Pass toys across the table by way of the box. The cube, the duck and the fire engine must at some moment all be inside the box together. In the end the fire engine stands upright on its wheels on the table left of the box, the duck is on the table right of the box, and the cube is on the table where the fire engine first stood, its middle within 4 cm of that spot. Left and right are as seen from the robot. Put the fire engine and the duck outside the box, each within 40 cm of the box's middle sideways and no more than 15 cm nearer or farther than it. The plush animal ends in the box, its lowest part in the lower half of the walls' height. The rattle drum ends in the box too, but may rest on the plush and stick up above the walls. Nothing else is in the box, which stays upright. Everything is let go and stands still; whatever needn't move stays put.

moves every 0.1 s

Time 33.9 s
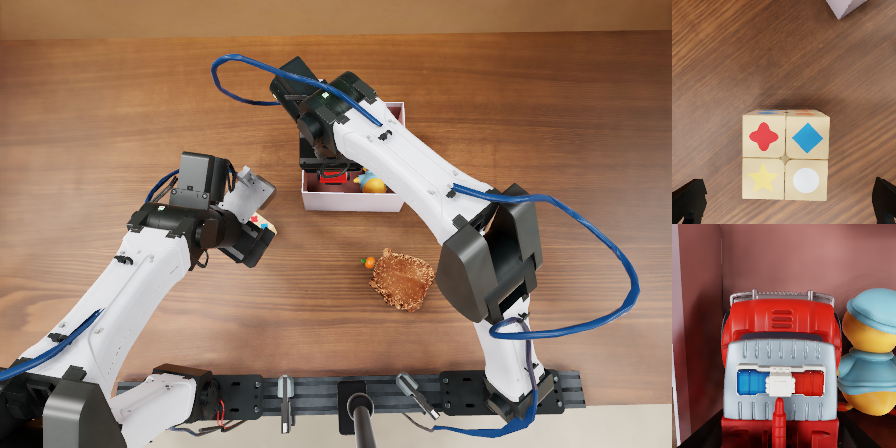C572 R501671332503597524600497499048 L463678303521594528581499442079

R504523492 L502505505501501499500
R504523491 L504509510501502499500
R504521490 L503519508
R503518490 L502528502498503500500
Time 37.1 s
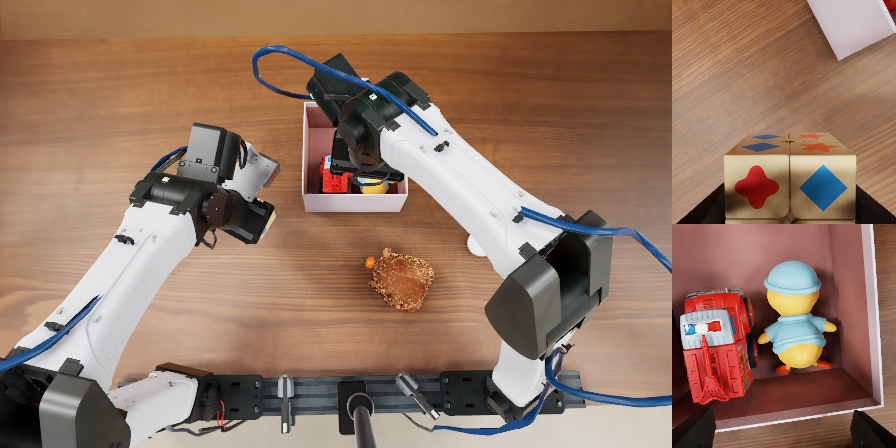C572 R516659325507597525599497484066 L467668308518595527588497452049

R523490508505508501500 L512455524507489500490
R527491508505509500500 L514463526505489501490
R533493507505510500500 L518466527503488501490
R530494507504509500500 L517469525504490501490
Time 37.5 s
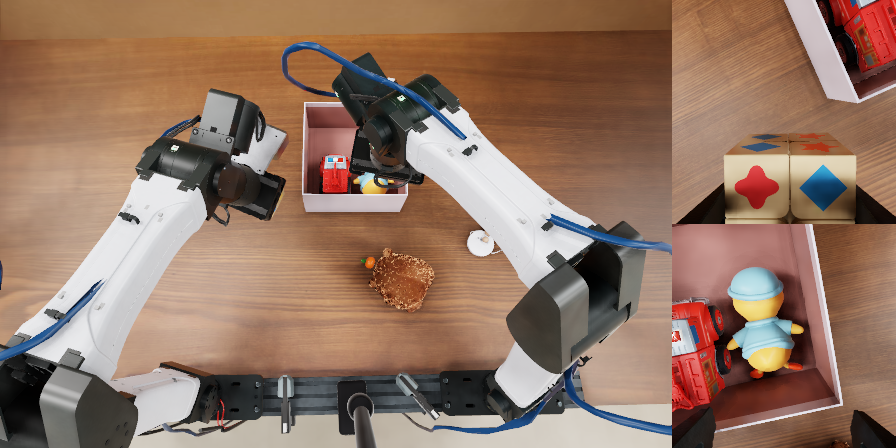C572 R523659325508596526598497478066 L471660314516595528591498458049

R533493507505510500500 L519471528505489500490
R536494506505511500500 L521473530505488501490
R544495505505512499500 L527476536505487501490
R546494506506513499500 L528479536505486501490
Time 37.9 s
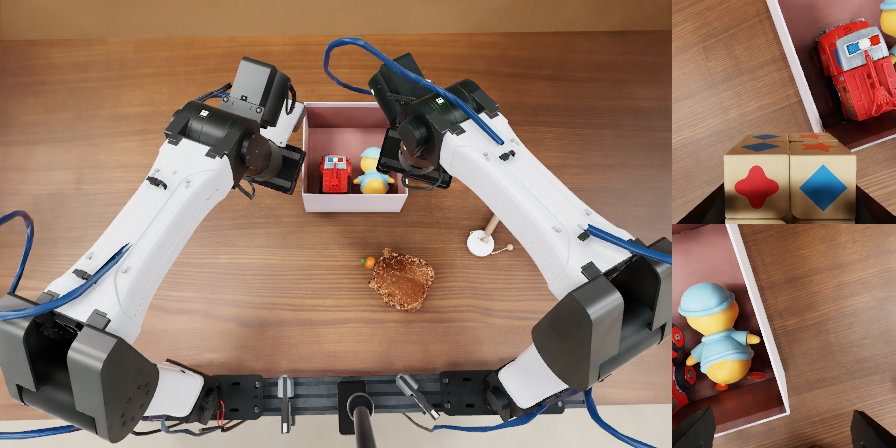C572 R536658324511596526595498468066 L479655323512595530594498467049

R546494505506512499500 L527482536505485500490
R546494505505512499500 L527483537505485500490
R546494505505512499500 L528484537505485500490
R546495505505511498500 L529485537505486501490
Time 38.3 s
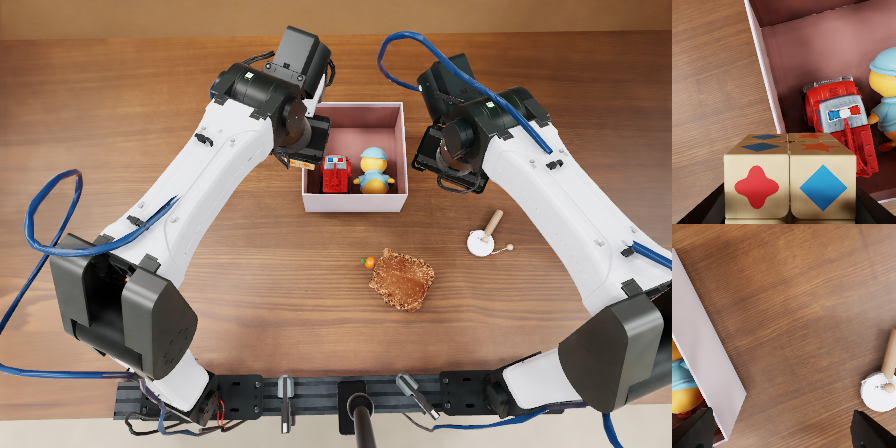C572 R550658323515595527590499456066 L488655334508595531597499478049

R546495504504510498500 L529486536505486501490
R544495504504509497500 L527487534505486500490
R532495505503506497500 L519486526505489500490
R525496504503505498500 L514486520506491500490
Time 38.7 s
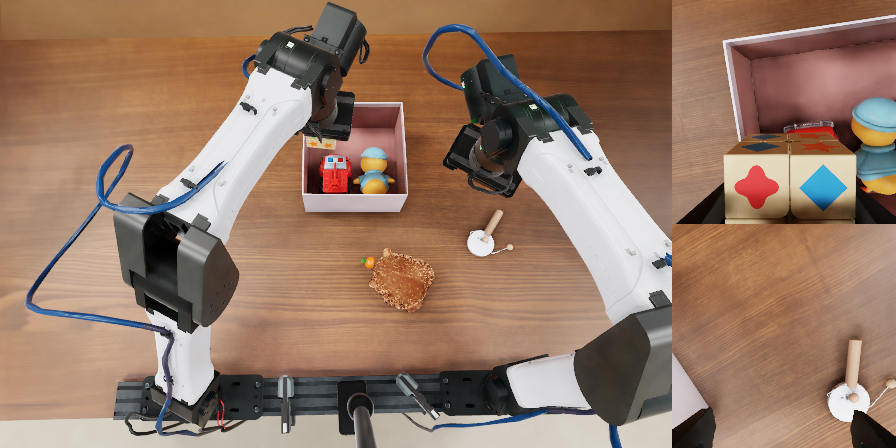C572 R561658323518595527585499447066 L496656343504595531599500487049

R524496504503504498500 L512486516506492500490
R523496504503504498500 L513486515506493501490
R521495505503503498500 L512488513505494501490
R518496506503503498500 L512490513504495501490
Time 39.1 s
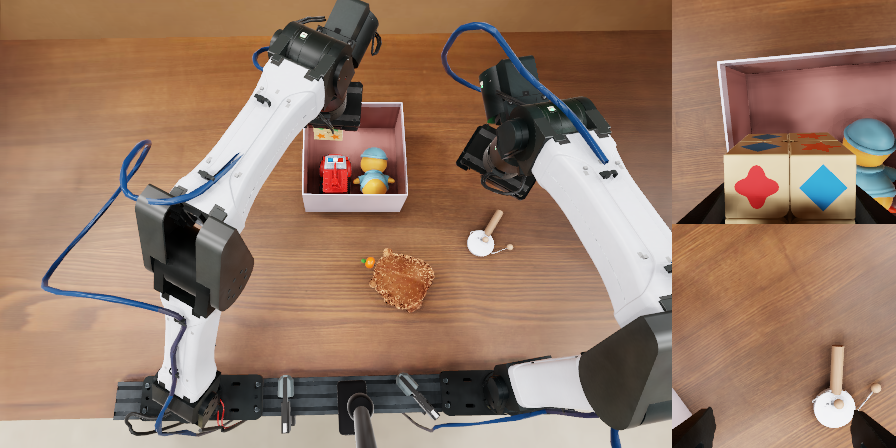C572 R567658322520594527583499444066 L498656346503595532600500492049

R518496505503503498500 L511490512504495501490
R514496505503502498500 L509489510505496500490
R513495505503502498500 L509489508505496500490
R513495506503502498500 L509488508505496501490
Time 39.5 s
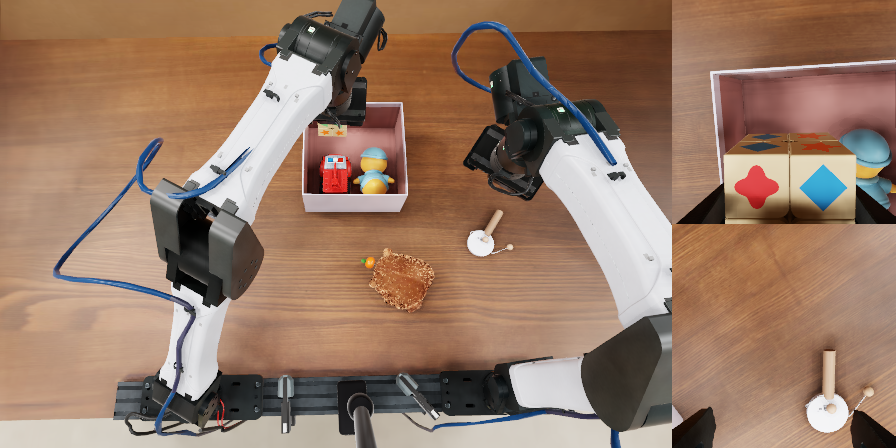C572 R569658322520594527582499442066 L500656349502595532600500495049

R514496505503503498500 L509489509505496501490
R515496505503503498500 L508493507505496501490
R515496505503503498500 L507495506505496501490
R513495505503502498500 L506492505505497501490
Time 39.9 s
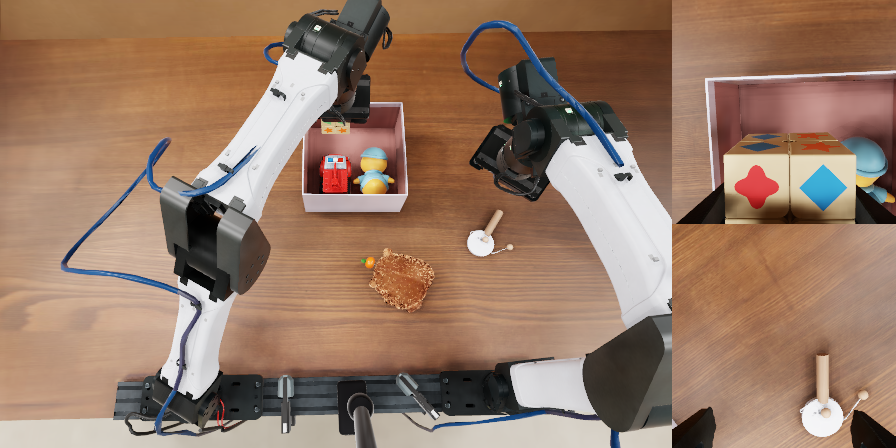C572 R572658322521594527580499440066 L501657350501595532600500497049

R510495505502501498500 L506492505504497501490
R508495506502501498500 L505492504504498501490
R508495506502501498500 L505490504504498501490
R508495506502501498500 L504488503505498501490
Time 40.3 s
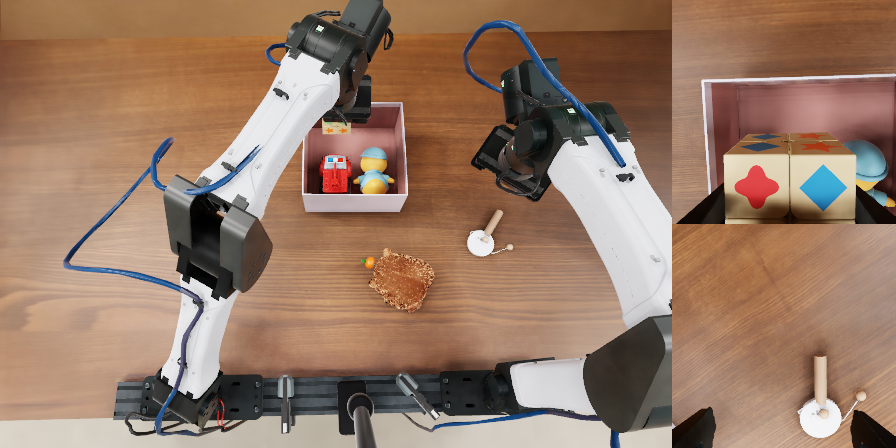C572 R572658322521594527580499440066 L502658350501595532600500498049

R508495506502501498500 L504488503505498501490
R506495506 L504490502504499501490
R503496506 L502491502503499500490
R501496506 L500495502
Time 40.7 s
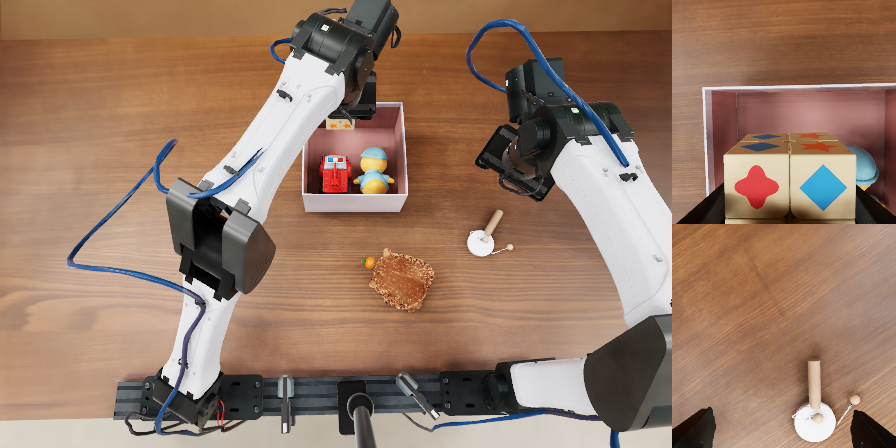C572 R574658322523594527580498440066 L503655351500593536600501499049

R501496505
R500498504
hold
hold
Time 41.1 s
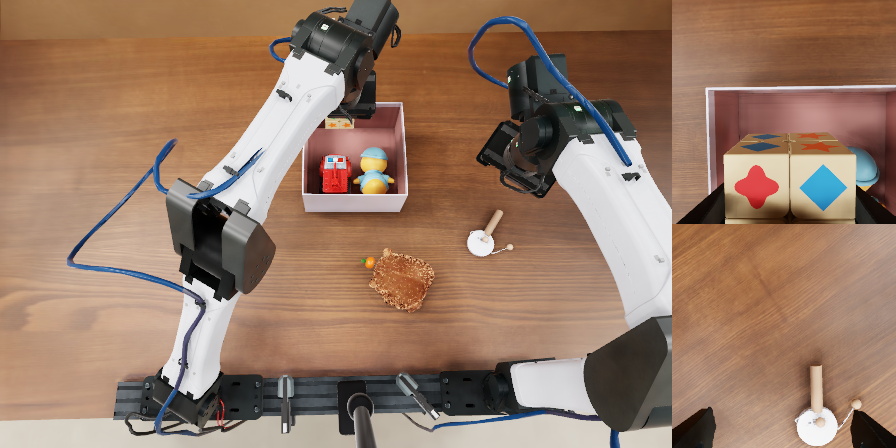C572 R574656323523593528580499440066 L503655351499593536600501499049

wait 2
L499513499
L499525499
L496537495
L495534493
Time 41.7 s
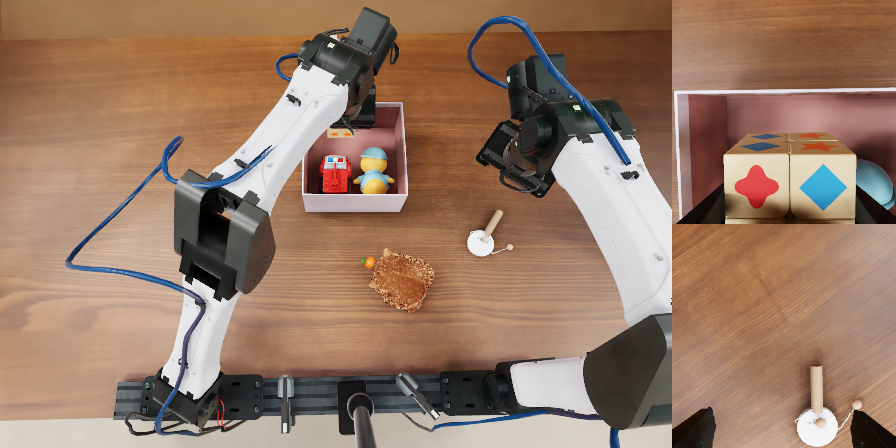C572 R574657323523593528580498440066 L503667352499594535600502499049

L495527497500499500490
L495523501
L495524504
L495531503
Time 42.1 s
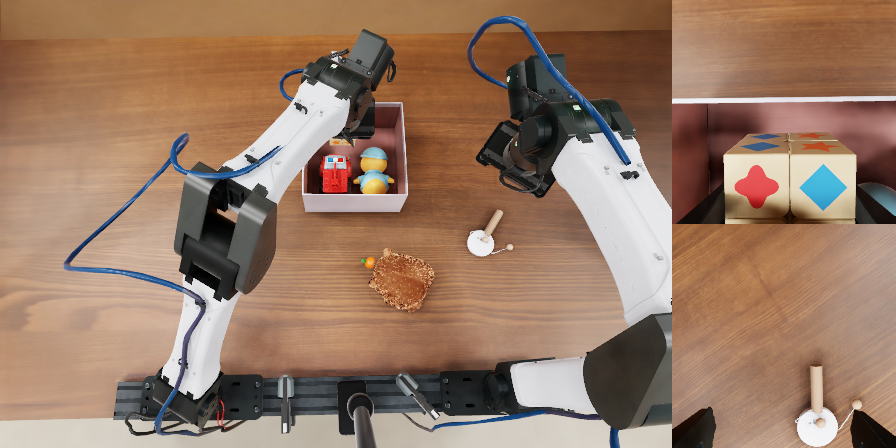C572 R574657323523593528580498440066 L505675354500593538600500499049

L493535502
L491540501497499502490
L490534498496499502490
L489524496496499502490
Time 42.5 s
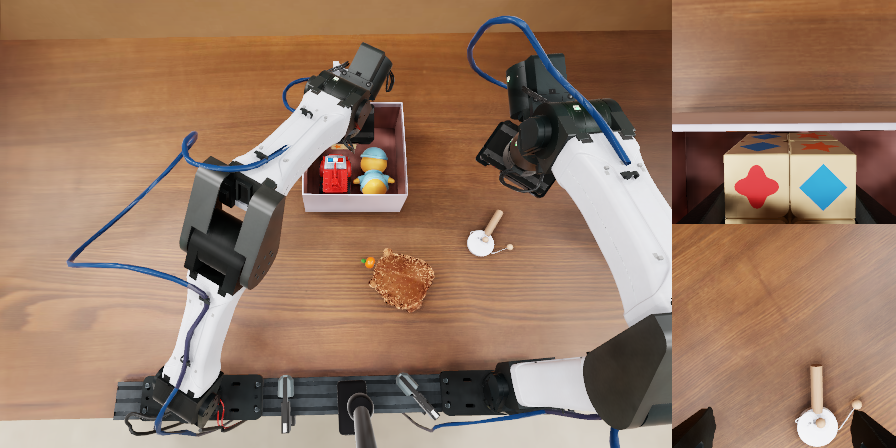C572 R574657323523593528580498440066 L505683356500592538600500500049

L490514496497499502490
L491510497
L491510497
L492509497
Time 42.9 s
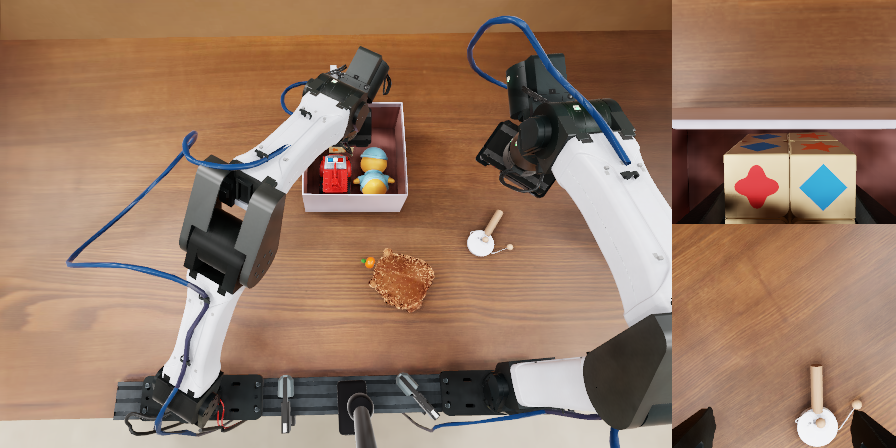C572 R574657323523593528580498440066 L504684355500593537600500500049

L495505498
L498503499
L500501499500500500521
L500501499500500500521
